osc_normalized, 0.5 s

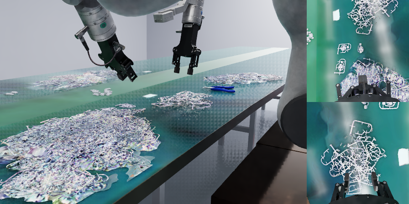R 381 -157 105, 4 20 -98, 99 -17 0, 43. L 407 105 116, 18 -64 -75, -96 7 -29, 0. Camera -53 667 224, 54 -81 -24, -83 -55 0

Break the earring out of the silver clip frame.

done
